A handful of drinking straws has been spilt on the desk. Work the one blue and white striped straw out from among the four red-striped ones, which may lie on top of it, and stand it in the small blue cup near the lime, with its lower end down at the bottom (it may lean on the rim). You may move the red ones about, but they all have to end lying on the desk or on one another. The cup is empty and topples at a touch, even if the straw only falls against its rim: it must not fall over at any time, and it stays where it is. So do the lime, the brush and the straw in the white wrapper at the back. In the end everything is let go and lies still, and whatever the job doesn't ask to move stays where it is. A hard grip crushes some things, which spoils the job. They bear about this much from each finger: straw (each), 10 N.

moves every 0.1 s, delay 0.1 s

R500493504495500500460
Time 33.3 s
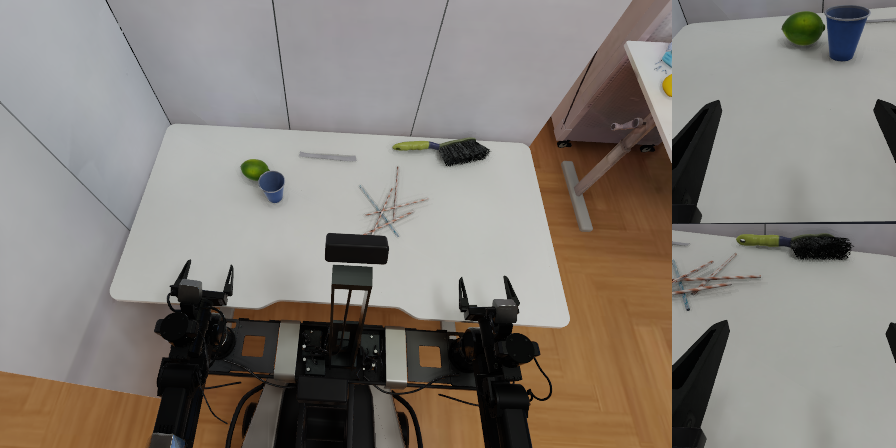C561 R587706329499503600600490502097 L427709338506506600600506494097

R499487508489500500460
R498478518483499501460
R497473526480498501460
R493474533480496500472
R491477535482496500488
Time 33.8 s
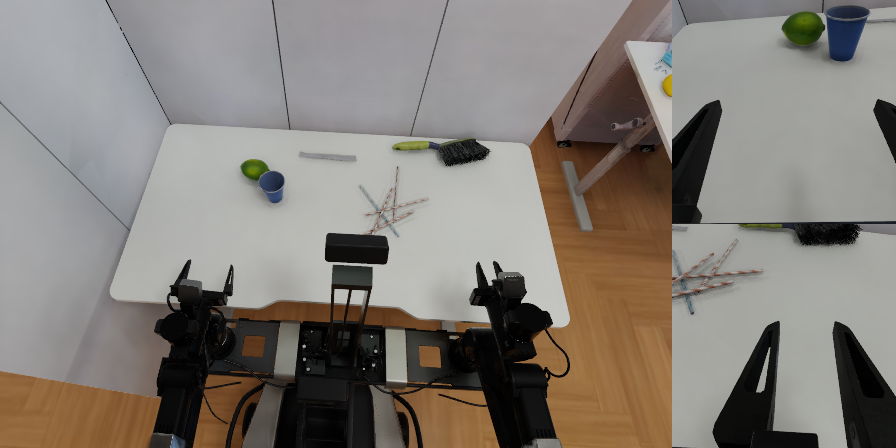C561 R587696336497523597600492505029 L427709338506506600600506494097

R491483534484496500500
R488486533486495500500
R490489534487497499500
R487491534488495499500
R485495534489495499500
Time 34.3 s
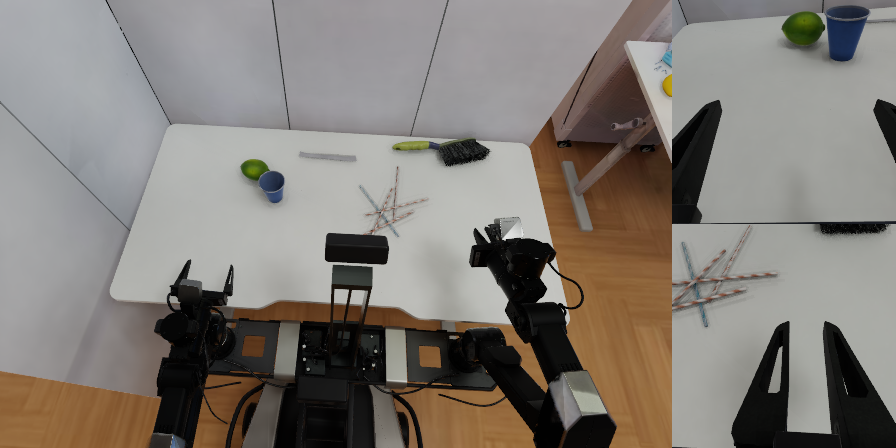C561 R583687353491545589599494513022 L427709338506506600600506494097

R484496533490495499500
R481499533490495499500
R481501533490495499500
R479504531490495499500
R478505530490495499500
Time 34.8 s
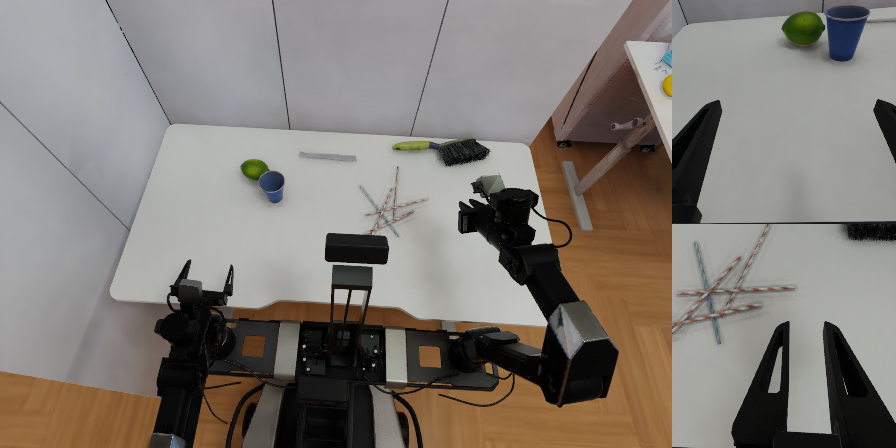C561 R575685369485558580597496522022 L427709338506506600600506494097

R475507529491495499500
R475509529491495498500
R474511527491495498500
R473512526492495498500
R472515523492495498500
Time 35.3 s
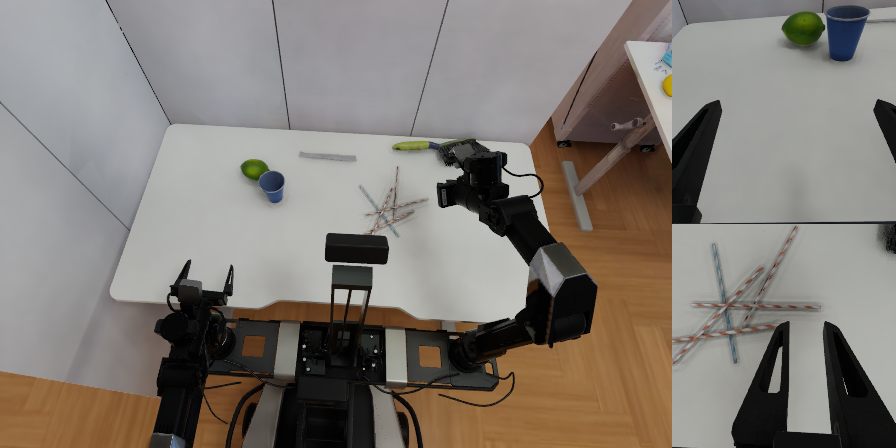C561 R564687383479568570595497531022 L427709338506506600600506494097

R472517522492495497500
R471518520492495497500
R471519518492495497500
R471521516493495497500
R471523515493495497500
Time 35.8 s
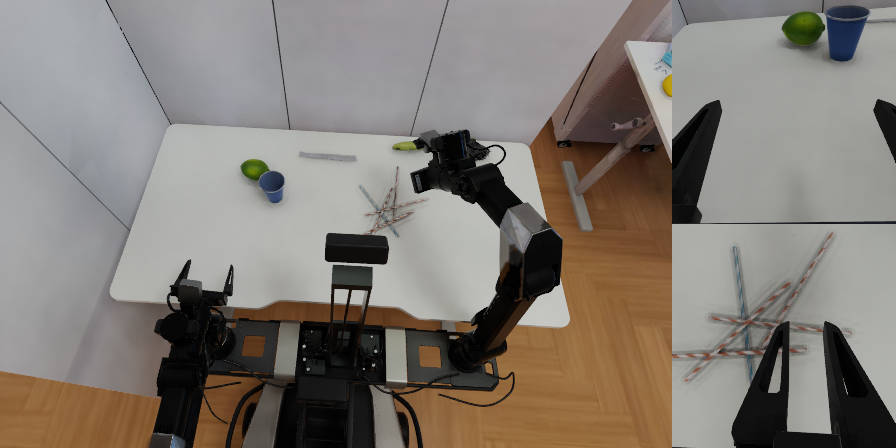C561 R552694394476577559592498540022 L427709338506506600600506494097

R471525513492495497500
R471526511493496497500
R471528509493496497500
R472529507493496496500
R474530506493496496500
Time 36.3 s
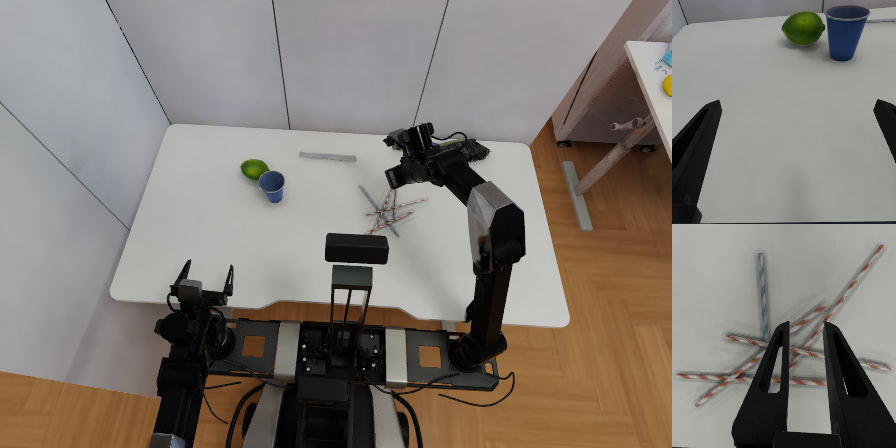C561 R538705401475583549588499547022 L427709338506506600600506494097

R475531505493496497500
R484520502495498498500
R488519501496498498500
R488518501496498498500
R488519501496498498500
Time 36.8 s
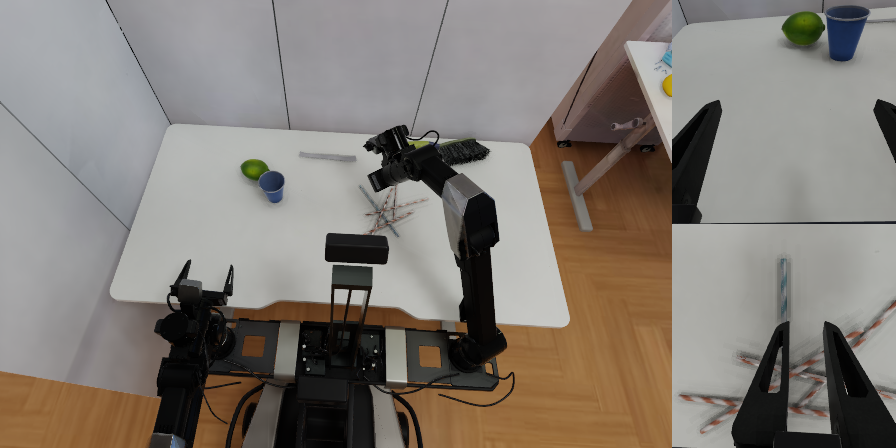C561 R530715404476588541586499551022 L427709338506506600600506494097

R491518499496499498500
R493514499497499498500
R494511500
R495510500
R496511499
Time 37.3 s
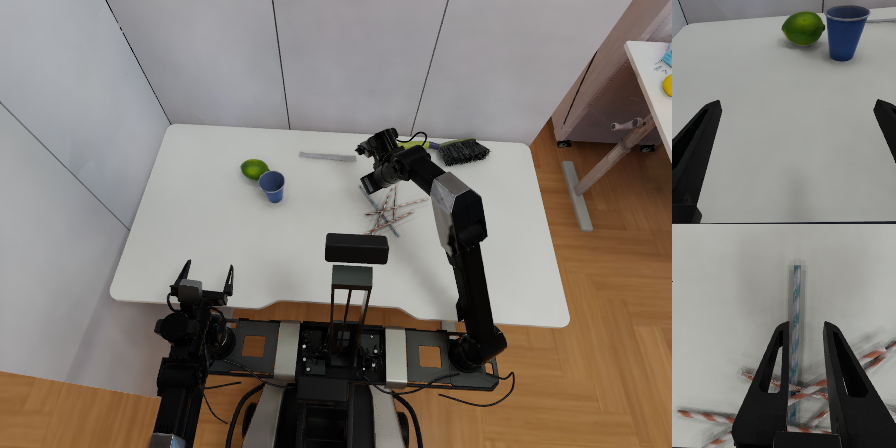C561 R526721404477590538585499553022 L427709338506506600600506494097

R496510499498500499500
R497510499
R497510501
R498508500
R498506499
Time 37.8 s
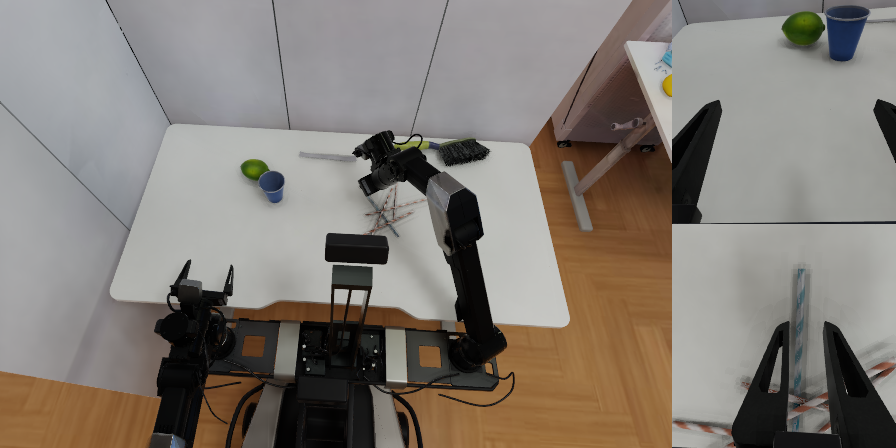C561 R525725405478590536585500553022 L427709338506506600600506494097

R499503499
R499503498
R499503498
R499503498
R500503499
hold
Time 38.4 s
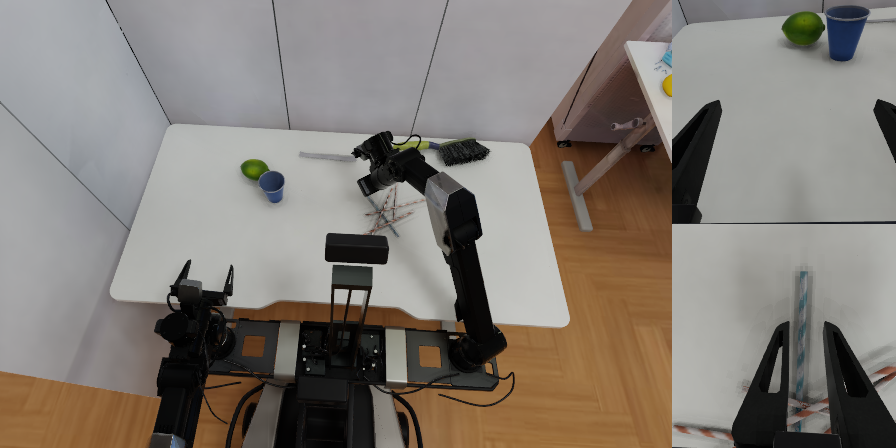C561 R525725405477590536585500553022 L427709338506506600600506494097

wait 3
R500506499499500499500
R500512497
R499517499498500500500
R498516501
R498513503
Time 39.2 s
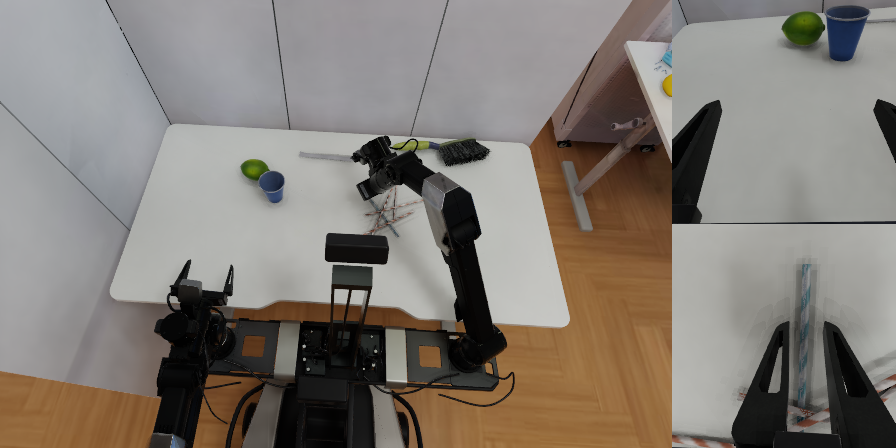C561 R525730405479591535585500553022 L427709338506506600600506494097

R498509501
R498507501
R498506502
R498507503
R498506502
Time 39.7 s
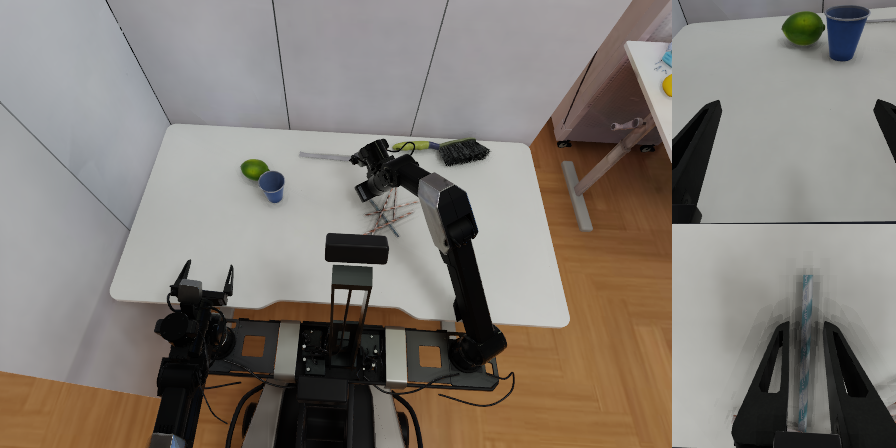C561 R524734406479591535585500553022 L427709338506506600600506494097

R498505502
R498505502
R499504501
R500504500
R500504500
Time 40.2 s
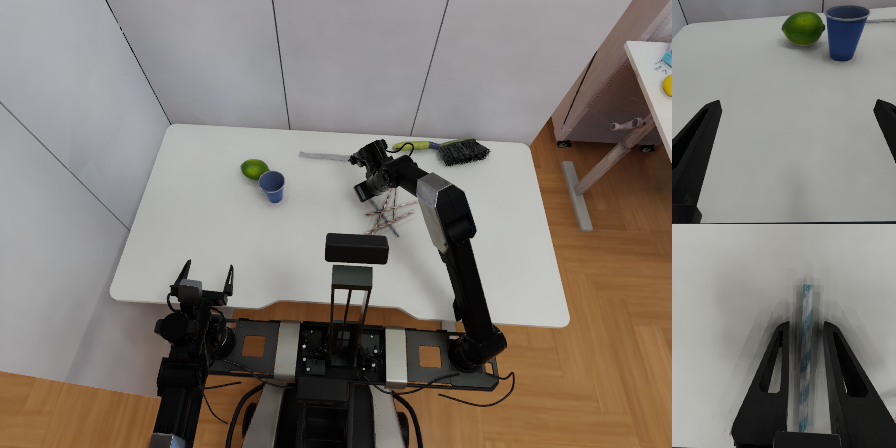C561 R523735407478591536585500553022 L427709338506506600600506494097

R500504500
R500504500499500500484
R500504499499500500484
R500504499499500499494
R501503499
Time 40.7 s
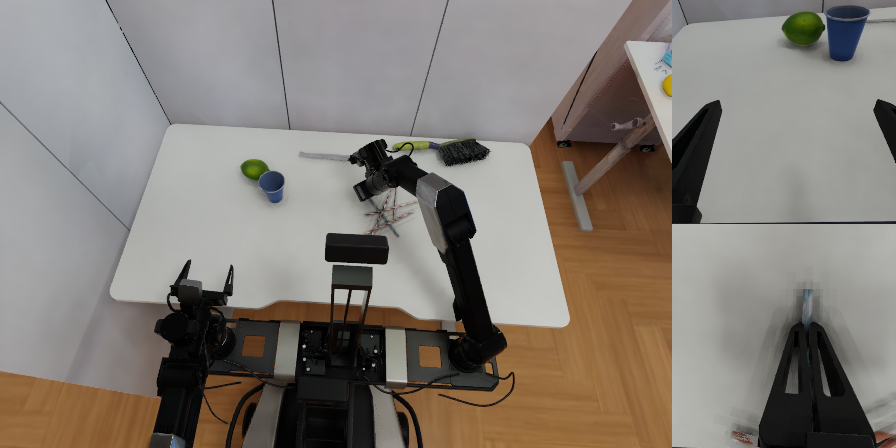C561 R523735407478591536585500553005 L427709338506506600600506494097

R501503499
R501503499
R501503499
R501503499
R500503499
R500503499
R500502499
R500502499
R500502499
R500502499
R500502499
R500502499
R500502499
R500502499
R500502499
R497489504502500504500
R493476509504499508500
R489462516508499514500
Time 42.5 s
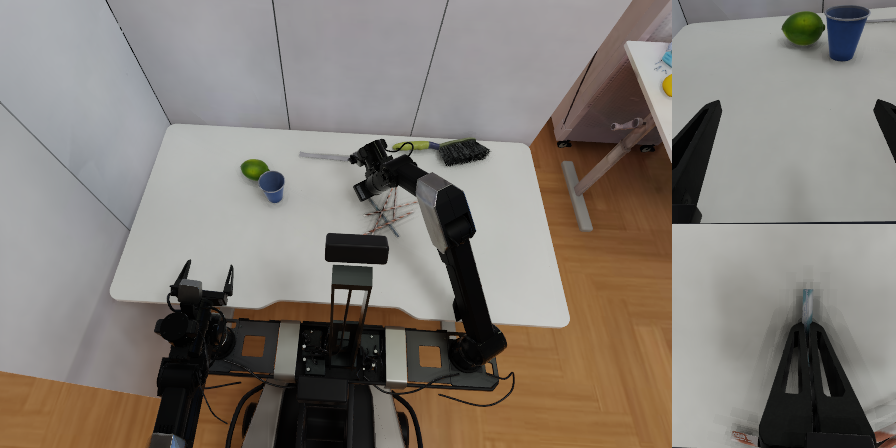C561 R523735407477591535585501553005 L427709338506506600600506494097

R488449522512499519500
R491445521514499521500
R494446518514499521500
R496454513512498521500
R498457510511497521500
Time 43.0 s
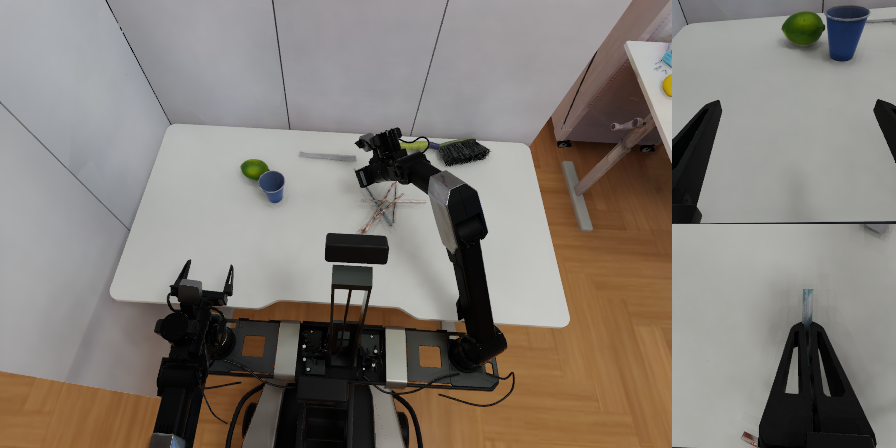C561 R518722414451576544580519557005 L427709338506506600600506494097

R501459507510497520500
R502458505511496520500
R504458502511495520500
R507458499511495519500
R508450500513500518500
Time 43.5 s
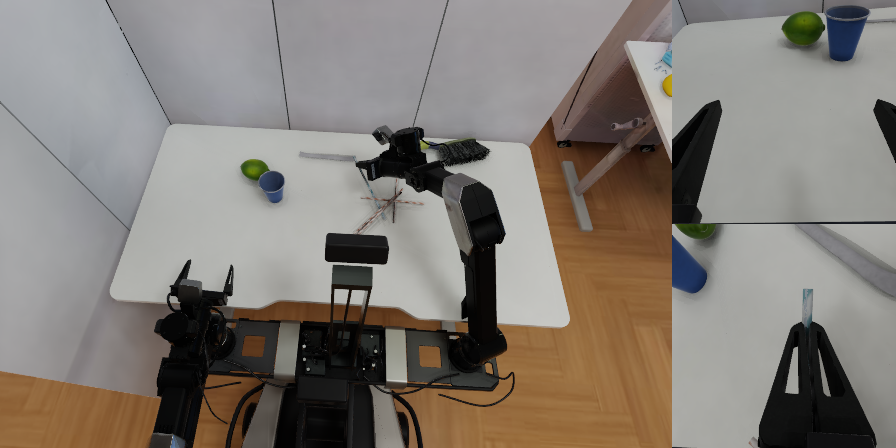C561 R517712415426550546566536566005 L427709338506506600600506494097

R507441500515505517500
R495434500517509514500
R486432501517512512500
R470436498516511512500
R462439497515511512500
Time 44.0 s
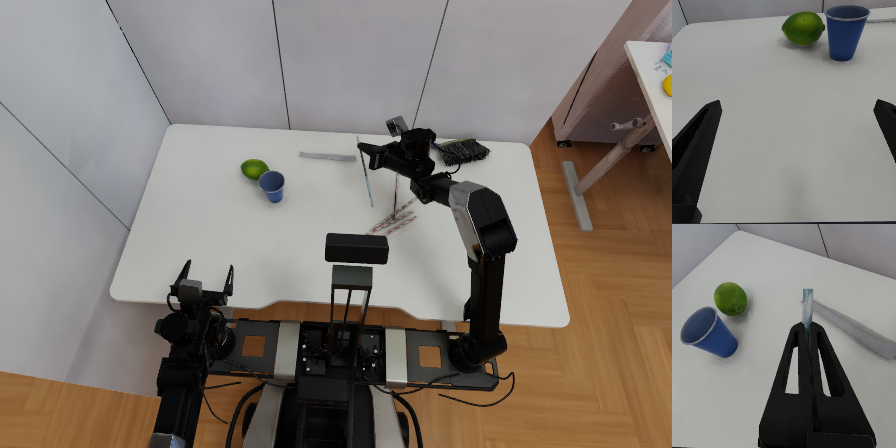C561 R515693418427524564568538563005 L427709338506506600600506494097

R461447495513509510500
R463455495512507509500
R467462496511506509500
R467464496510506509500
R466466496510507509500
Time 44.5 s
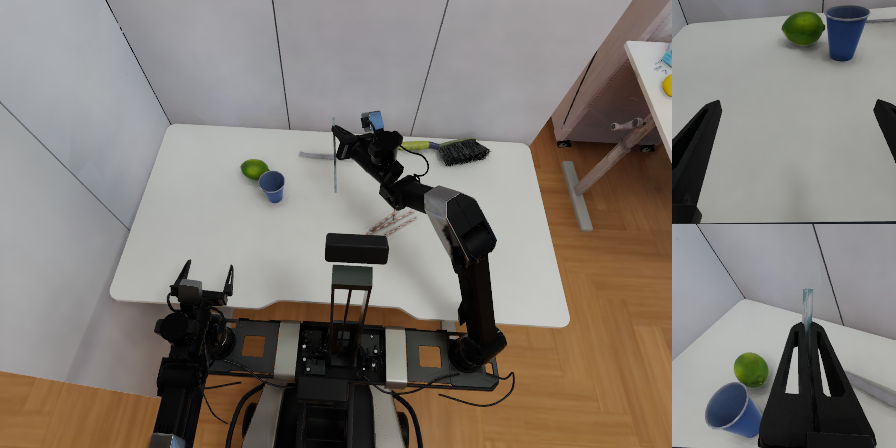C561 R498679419437506578574537556005 L427709338506506600600506494097

R465465494510506509500
R465469493510507509500
R469471493510507509500
R479474493508504507500
R484477493508504507500
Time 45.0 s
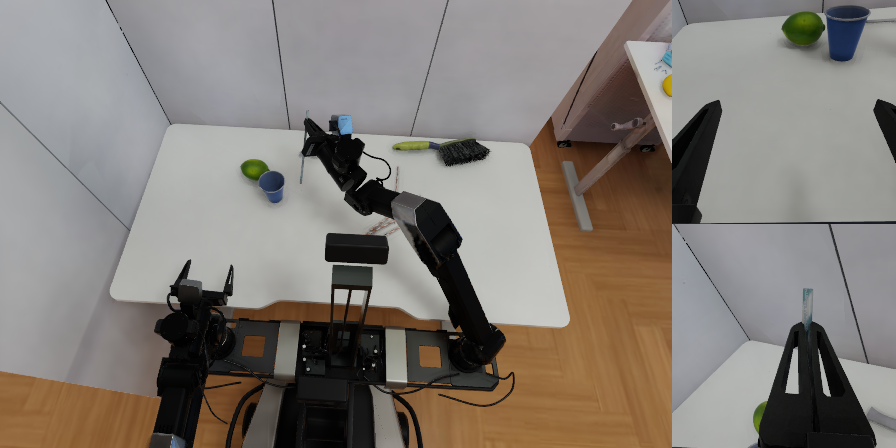C561 R481675419448492585577539551005 L427709338506506600600506494097

R488476494509506508500
R487476492508504508500
R488480492506503506500
R494478494506503506500
R497477494506503506500
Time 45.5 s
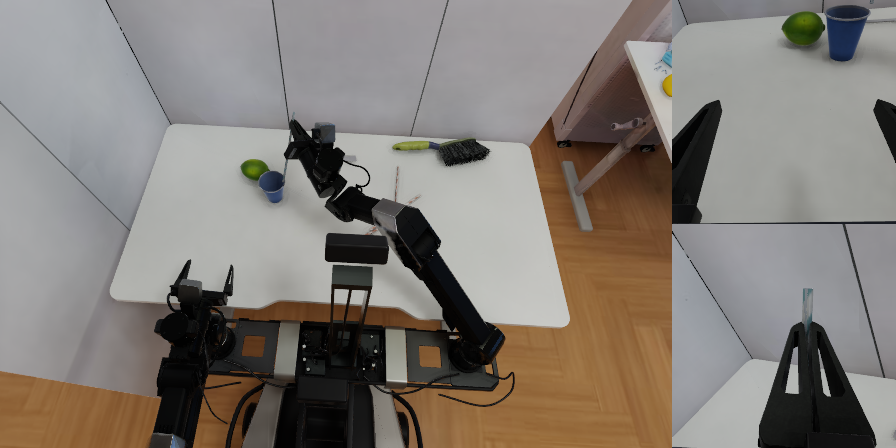C561 R473675418456484588579539547005 L427709338506506600600506494097

R498478494506503506500
R497479494506503506500
R497479494506503506500
R498479494505503506500
R500478494505502505500
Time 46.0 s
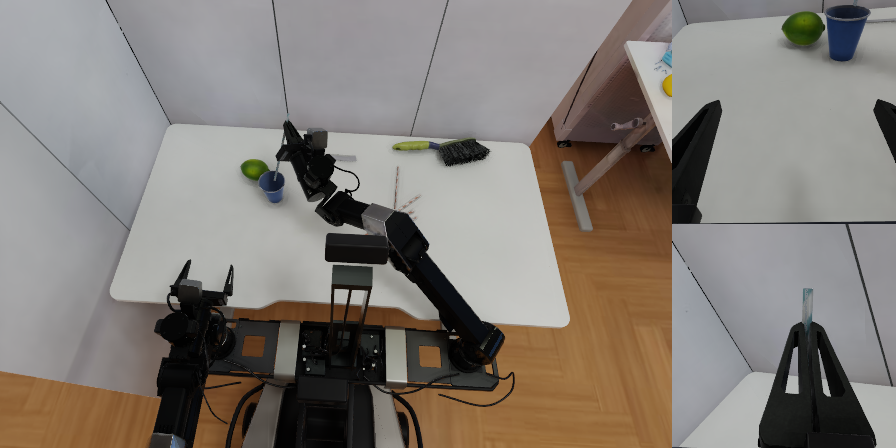C561 R470675418461478589580540545005 L427709338506506600600506494097

R503477495504500504500
R506476496504500504500
R507476496503500504500
R506476497503501504500
R506475497503501504500
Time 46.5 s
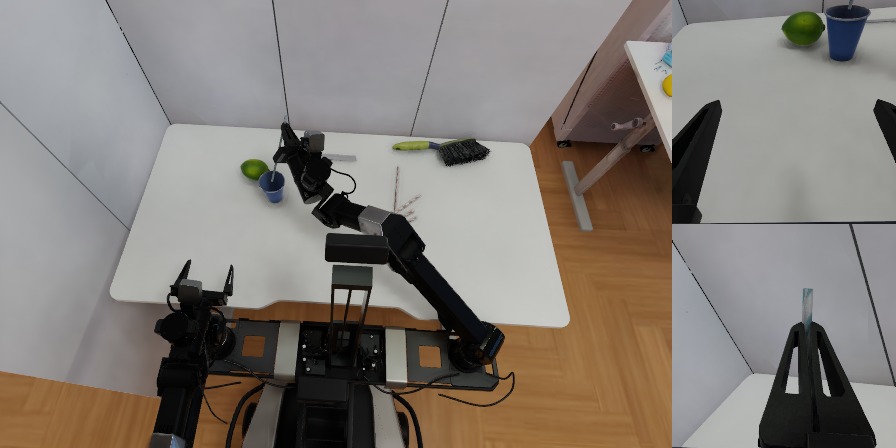C561 R468676417462477589580540545005 L427709338506506600600506494097

R505479497503500504500
R504488498
R502496499
hold
hold
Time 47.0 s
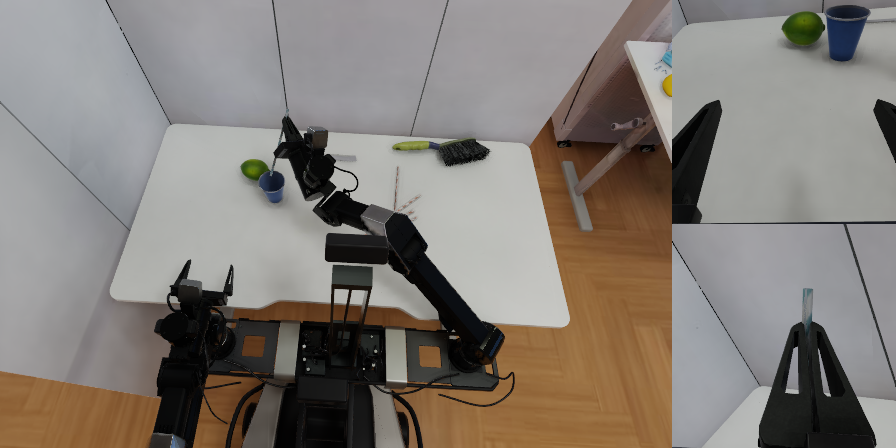C561 R470670416463473589579542546005 L427709338506506600600506494097

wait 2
R498507502
R497514503
R495526503500500498500
R493534502
R493538501500500498500
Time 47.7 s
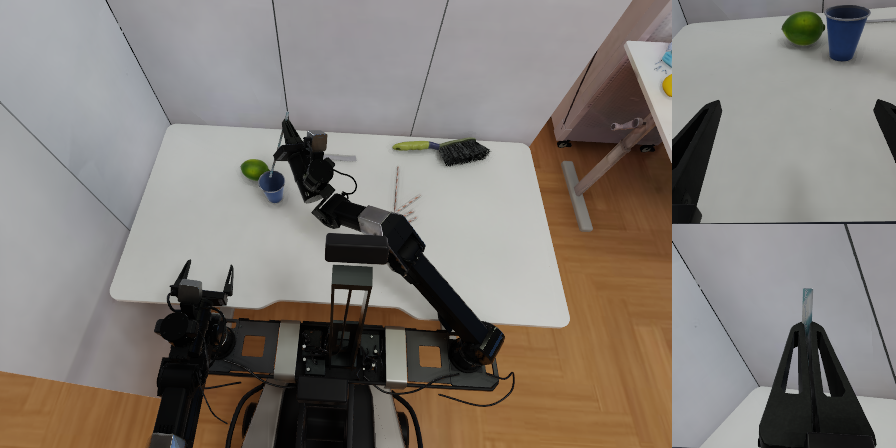C561 R469674416463472589578542546005 L427709338506506600600506494097

R494536499
R496525498
R496520497
R497518497
R497518497
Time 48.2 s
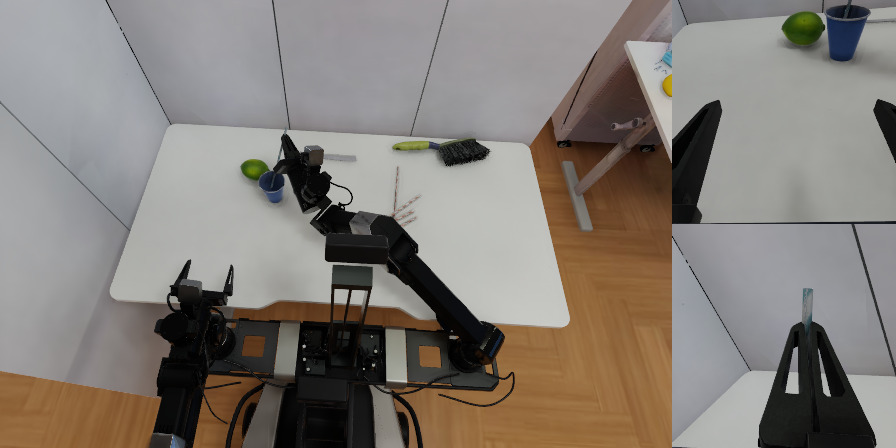C561 R468686416463472588579541546005 L427709338506506600600506494097

R497519498500500498500
R497516498
R498512498
R498511498
R498511498
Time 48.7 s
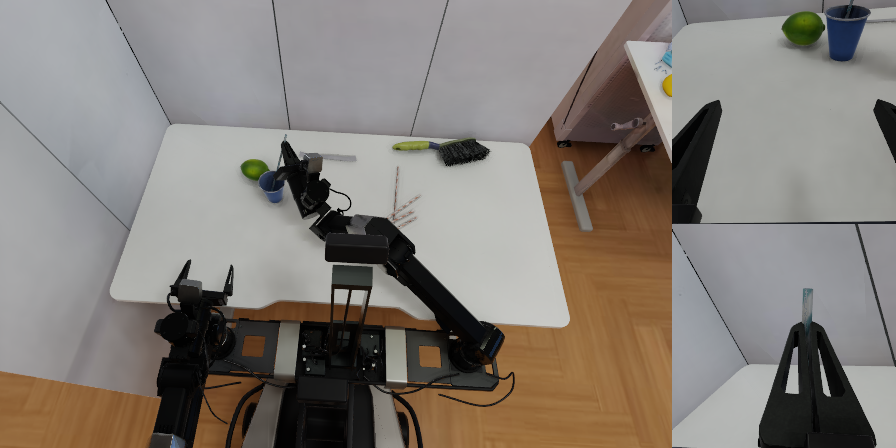C561 R467692416462471588579540547005 L427709338506506600600506494097

R498510499
R498509499
R498509498
R499507498
R498505499
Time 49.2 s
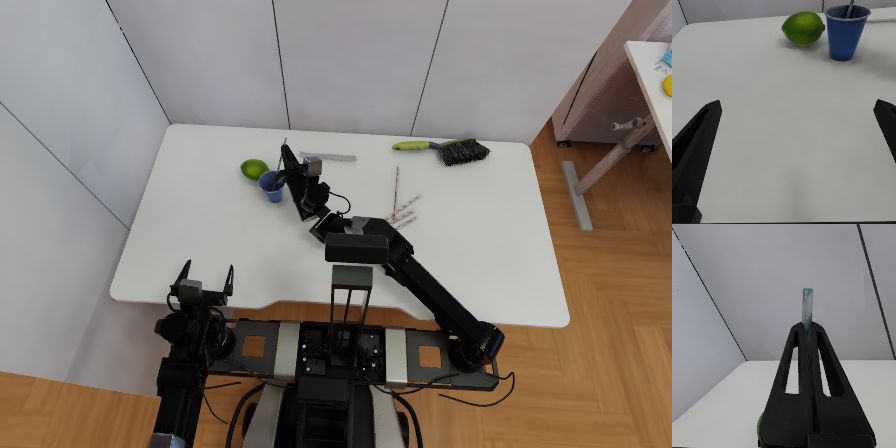C561 R467694415462471588579540547005 L427709338506506600600506494097

R499504500
R499504500
R499503500
R499503500
hold
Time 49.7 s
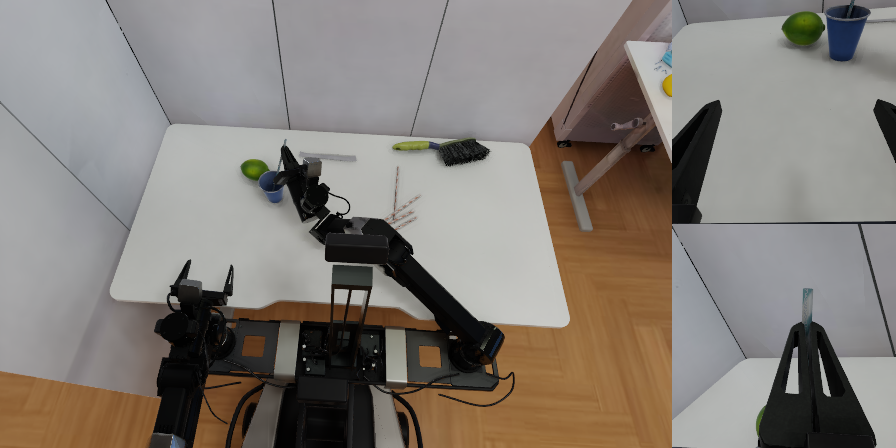C561 R466695415462472588579539547005 L427709338506506600600506494097

hold
hold
hold
R500500500500500500527
R500500500500500500527
R500500500500500500515
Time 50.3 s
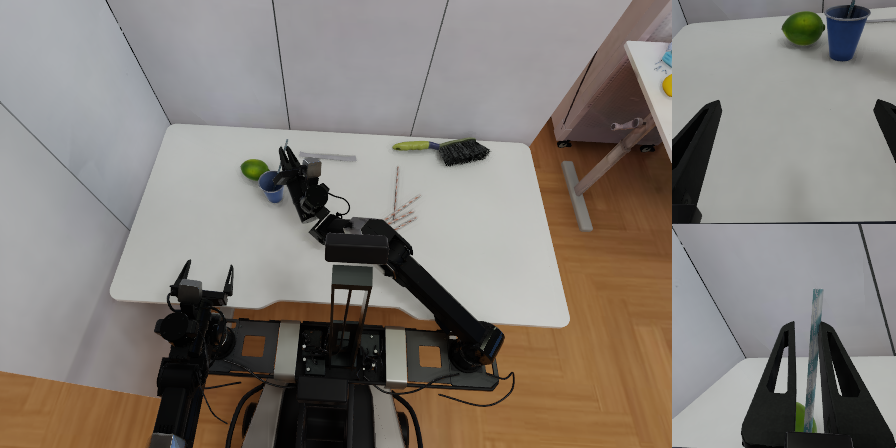C561 R466696415462472588579539546023 L427709338506506600600506494097

hold
hold
hold
hold
R505494498500500500531
R509489495500500500531
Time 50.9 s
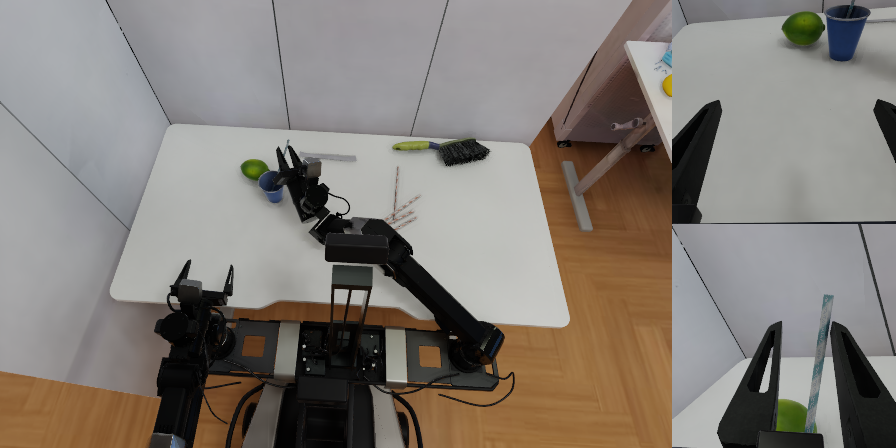C561 R466696415462472588579539546037 L427709338506506600600506494097

R519474491500500500517
R526460488
R528455487
R528459489
R517478494
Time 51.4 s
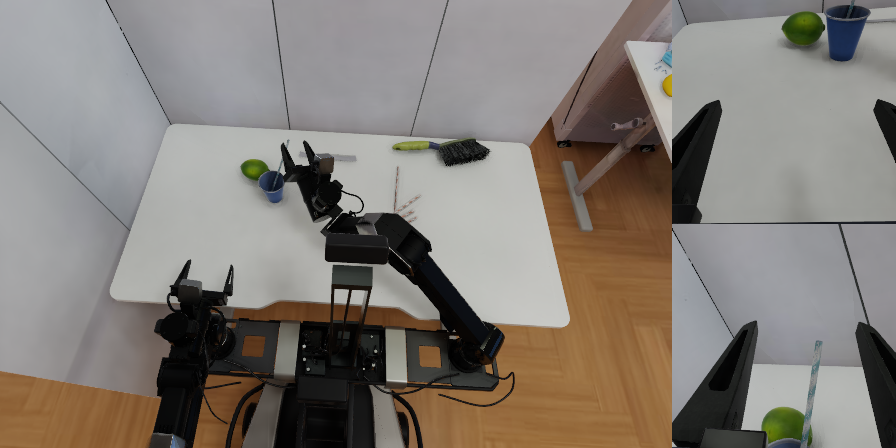C561 R475683409462473589580539546061 L427709338506506600600506494097

R507492498
hold
R500502501
hold
hold
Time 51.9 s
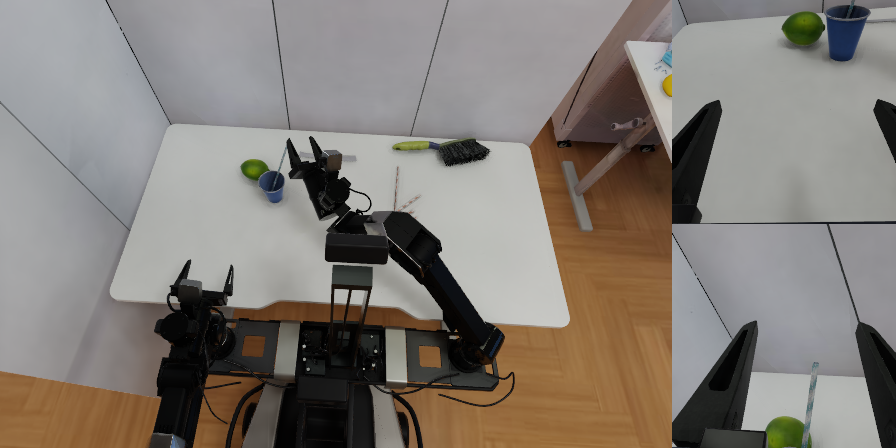C561 R478679408463472588579539546061 L427709338506506600600506494097

hold
hold
hold
hold
hold
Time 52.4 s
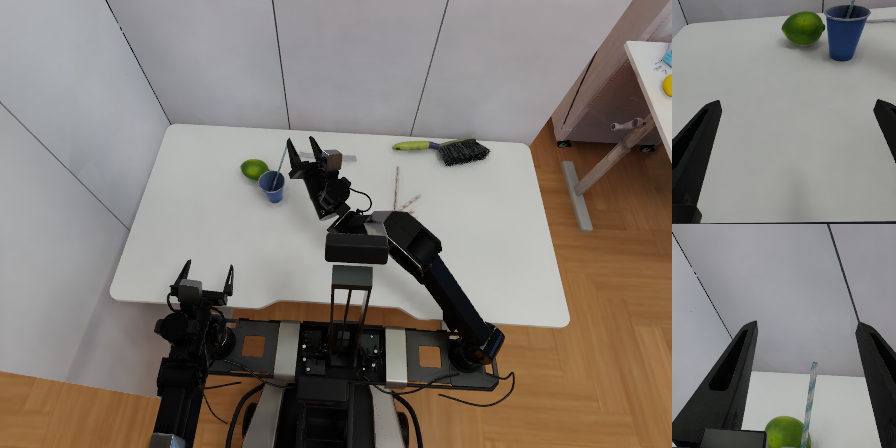C561 R478679408463472588579539546061 L427709338506506600600506494097

hold
hold
hold
hold
hold
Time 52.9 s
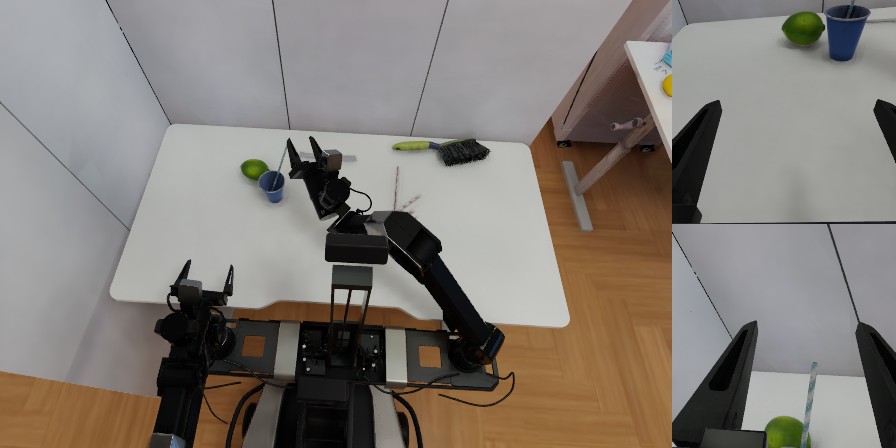C561 R478679408463472588579539546061 L427709338506506600600506494097

hold
hold
hold
hold
hold
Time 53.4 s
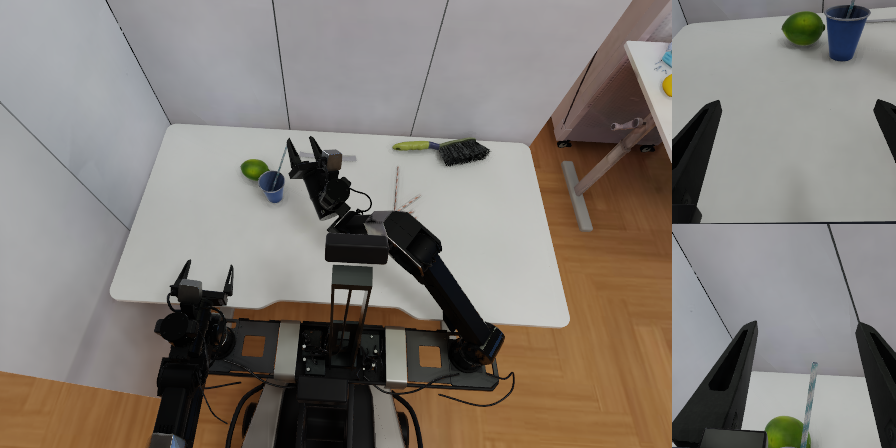C561 R478679408463472588579539546061 L427709338506506600600506494097

done
